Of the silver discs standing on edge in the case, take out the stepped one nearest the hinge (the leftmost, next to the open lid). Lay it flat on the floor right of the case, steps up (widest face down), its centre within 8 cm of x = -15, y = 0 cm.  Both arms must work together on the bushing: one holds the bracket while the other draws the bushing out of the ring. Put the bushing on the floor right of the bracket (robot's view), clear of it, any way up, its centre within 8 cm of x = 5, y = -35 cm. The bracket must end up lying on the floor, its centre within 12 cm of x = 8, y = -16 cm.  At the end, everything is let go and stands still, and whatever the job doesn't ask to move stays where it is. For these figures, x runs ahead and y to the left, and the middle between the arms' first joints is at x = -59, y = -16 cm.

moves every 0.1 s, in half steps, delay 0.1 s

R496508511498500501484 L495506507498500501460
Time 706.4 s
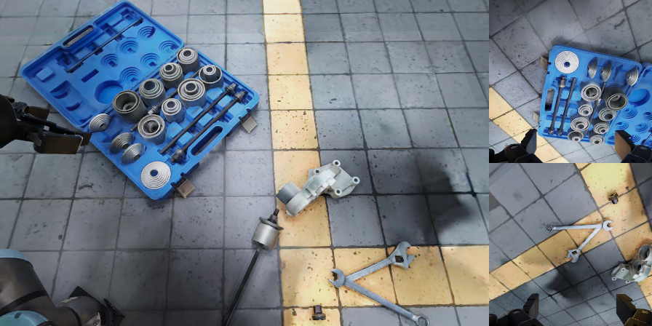C568 R586609216526587542415500552087 L426610311522588542413498549088

R494514524497502503484 L492514512497502503460
R483536558492504506484 L477534529494504505460
R475556589489506509490 L467552545489504506490
R462580630485510513500 L450582568485506510464
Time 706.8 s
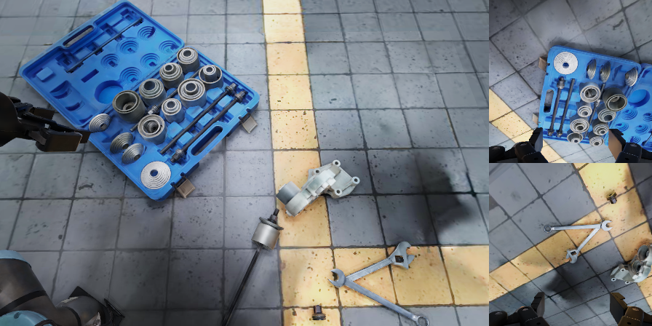C568 R585611220525588541415499553071 L425612313521589541414498550060

R452598662482512515500 L436604586481508511480
R446612685477514516500 L424622602477510514493
R439620699477514516500 L416634611474512516493
R437622706476516518500 L411642618473512517500
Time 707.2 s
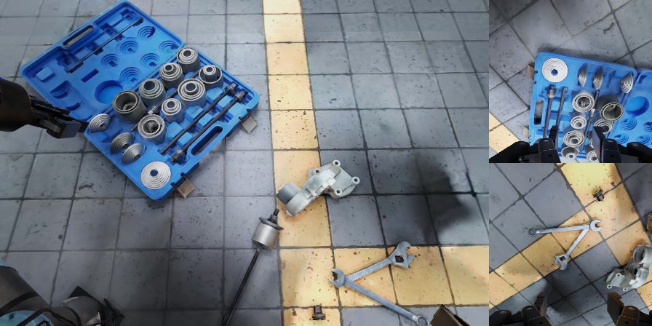C568 R580621237521592533418498557071 L419623322518592534415497553041

R434626708476516518500 L408646621473512517500
R435626710476516518500 L407644623473512517500
R435628710476516518500 L406646622473514517500
R435628710476516518500 L405646623473514517500
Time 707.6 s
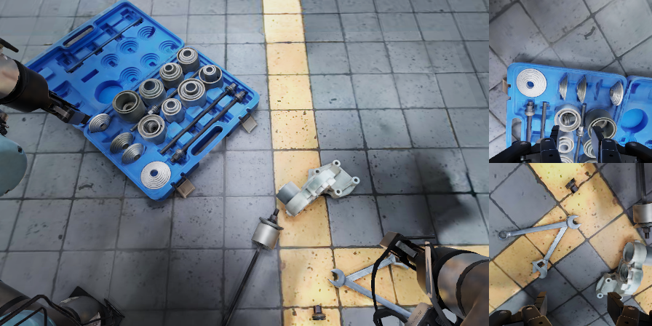C568 R573636261515596523422498562071 L408640337512597522418497557040

R435628710476516518500 L405646623473514517500
R434630708474514519500 L409646619473512517500
R434630708474514519500 L412646617474512516500
R438632692477514519500 L425640598477510514500
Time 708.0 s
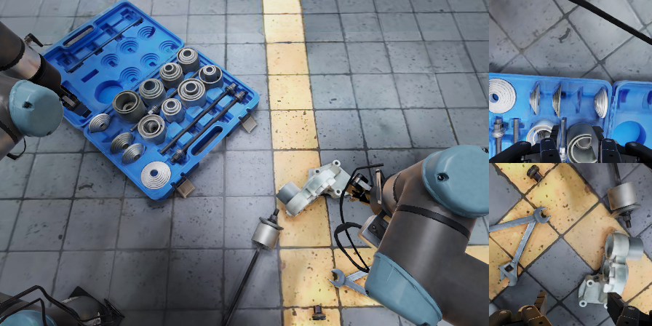C568 R565653290508599510427499568071 L396660353505600509422498563040

R445634675480512517500 L437632581482508510500
R456634635485510513500 L455624558488506507500
R466632601488508510500 L466616541491504505500
R478616565492506506500 L479596525495502504500
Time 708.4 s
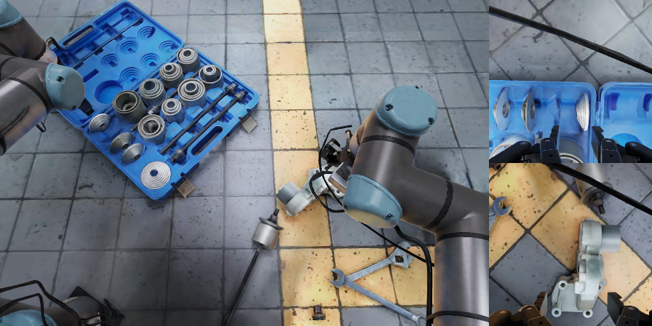C568 R559669309502600502430500571071 L389676362501600501424500565040

R486598540495504504500 L487578516
R492566522 L492554506
R495542512 L495534504
R497524505 L497518503
